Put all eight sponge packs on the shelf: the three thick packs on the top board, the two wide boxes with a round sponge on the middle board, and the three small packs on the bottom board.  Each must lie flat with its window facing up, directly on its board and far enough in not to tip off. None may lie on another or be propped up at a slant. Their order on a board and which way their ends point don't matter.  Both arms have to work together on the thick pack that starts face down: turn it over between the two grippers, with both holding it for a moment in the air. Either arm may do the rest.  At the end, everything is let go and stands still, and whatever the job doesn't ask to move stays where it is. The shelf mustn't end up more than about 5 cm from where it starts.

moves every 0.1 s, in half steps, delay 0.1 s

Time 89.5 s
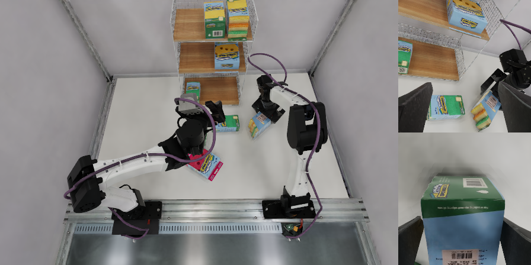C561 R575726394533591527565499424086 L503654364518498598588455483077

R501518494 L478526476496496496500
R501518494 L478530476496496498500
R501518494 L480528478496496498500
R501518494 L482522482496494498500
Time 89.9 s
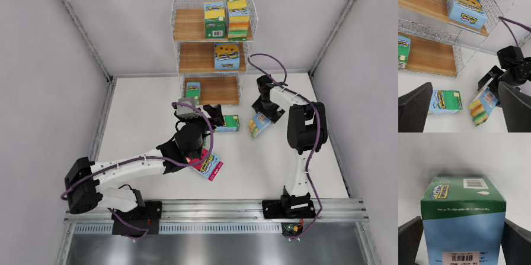C561 R575727394533591527565499424086 L503656362519499598587453483077

R501514494 L481516486498494500500
R500508498 L483516490498494500500
L483516490498494502500
L483516490498494502500
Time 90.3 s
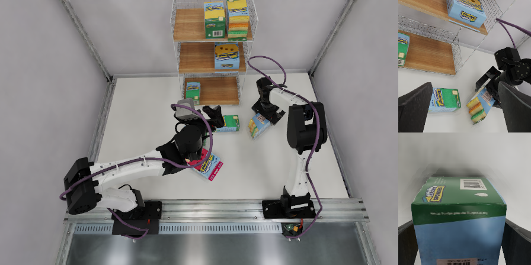C561 R576729393533591526565498424086 L503656361519500598586451483077

L483516490498494502500
L485514492
L488508497
L494506499
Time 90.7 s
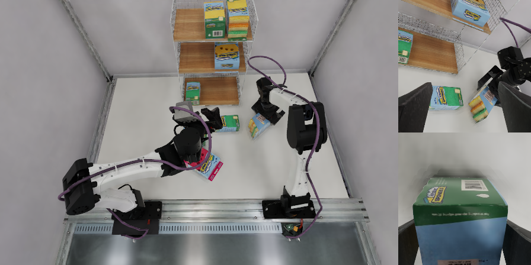C561 R576729393533591526565499424086 L501658360517500599586451486077

L498504500
hold
hold
hold
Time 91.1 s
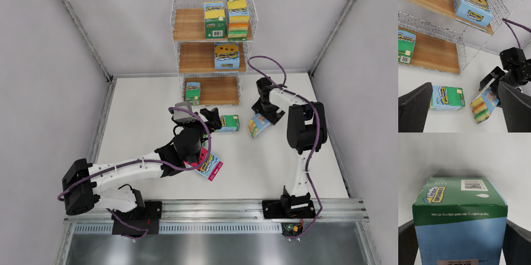C561 R576729393533591526565498424086 L500658360516500599586452486077

hold
R500498500500500502460 L502502500500502502508
R500498500500500502460 L502502500500502502508
R498498500500500502460 L502502500500500502507
R498498500500500502460
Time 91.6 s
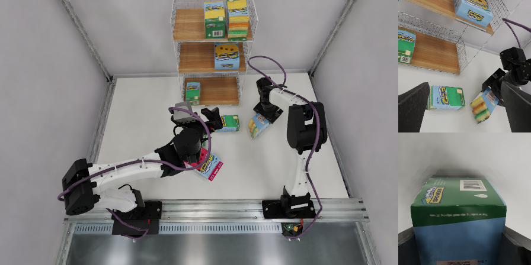C561 R576729393533591526565498424064 L500658360516500599587452486084

R498498500500500502460
R500498500500500502460
R498498500
hold
R492470499
R490440499502498504490
R486414501503498506490
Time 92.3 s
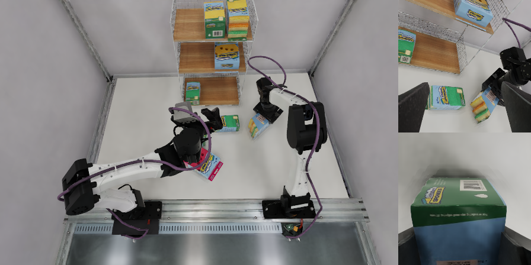C561 R575729392532591525565498424063 L500658360516500599587452486085

R467396505509494513490
R447388504516492520490
R434390499517488526490
R420400496519486530490
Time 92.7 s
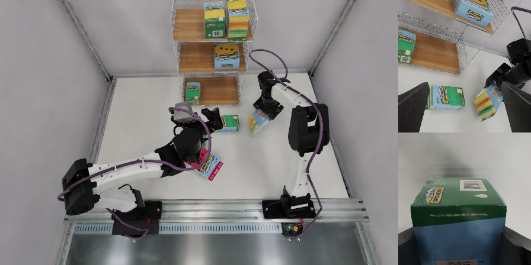C561 R571717392525593528567504426063 L500658360516500599587452486085

R414408497518486534490
R414414499518486534490
R411412501520486536490
R411408503522486537490
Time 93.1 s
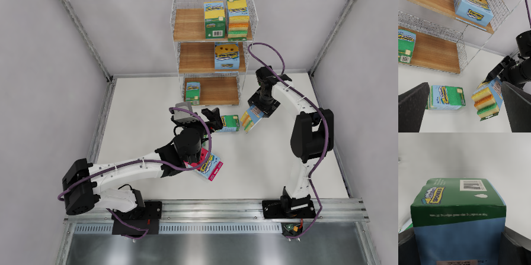C561 R560709390509594534571518431063 L501658360516501599587452486085

R411406503522486537490
R411402505524486539490
R409400506524486539490
R409402506524486539490
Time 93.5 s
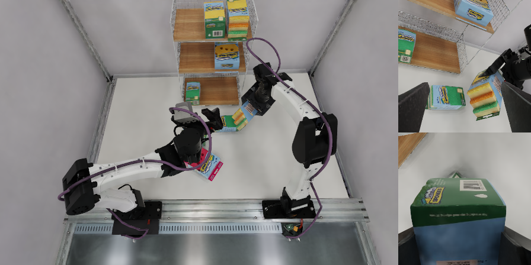C561 R549701389493592539571532437063 L501658360516501599587452486085

R407398508526486539490
R405394508528484541490
R408394510530486541490
R406388512532486542490
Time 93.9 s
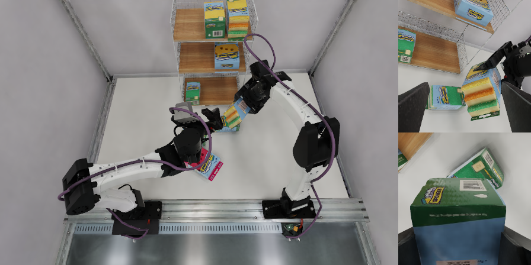C561 R538693387477588542569545443063 L501658360516501599587452486085

R404386512532486544490
R404386512532484544490
R404382510532484544490
R406380510532484544490
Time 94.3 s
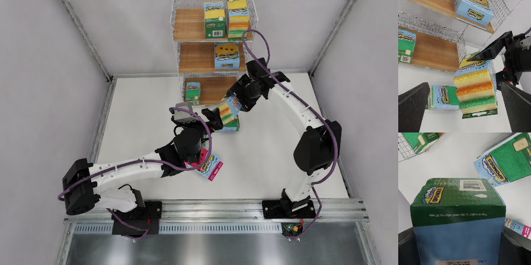C561 R527685387462580546564559450063 L501658360516501599587452486085

R411380509532484544490
R429392509530488537490
R437398507529490533490
R445402508527490531490
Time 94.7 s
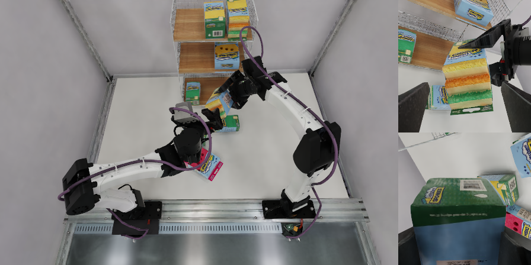C561 R517678387450572548557569456063 L501658360516501599587452486085

R447406506525490529490
R449410505525490527490
R455412505526492525490
R459416506524492523490
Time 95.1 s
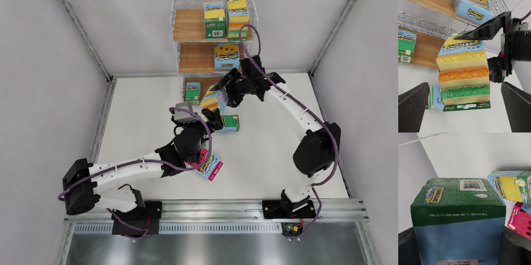C561 R512674387444567549553574460063 L501658360516501599587452486085

R463418504524492523490
R465418504524494521490
R465420504524492521490
R466420502522492520490
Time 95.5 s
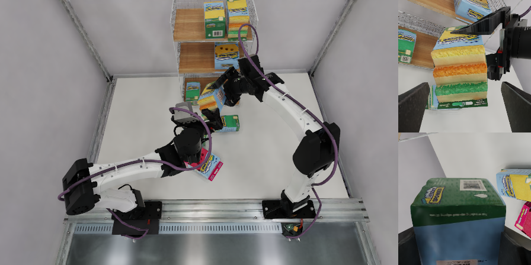C561 R510672387441564550551577462063 L501658360516501599587452486085

R472424503522494518490
R477428506520494516490
R479430504521494514490
R481432504521494514490
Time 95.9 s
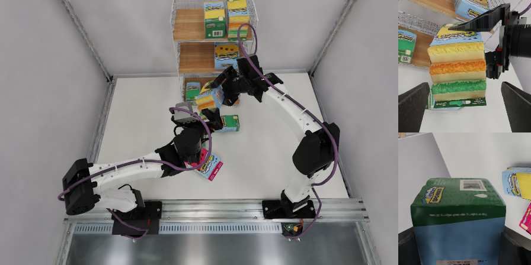C561 R508671387439562550550578463063 L501658360516501599587452486085

R481434504519496514490
R481436504519496514490
R484440502517496512490
R490454501515496510490
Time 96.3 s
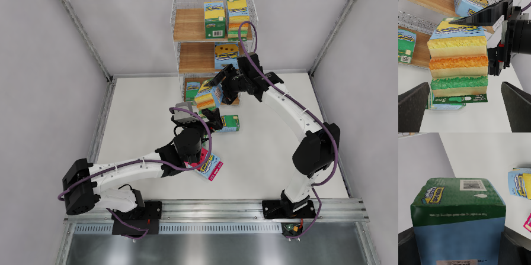C561 R506667388436557552547582467063 L500658360516501599587452486085

R496472500510498505490
R500492500
R502508502
R502514502
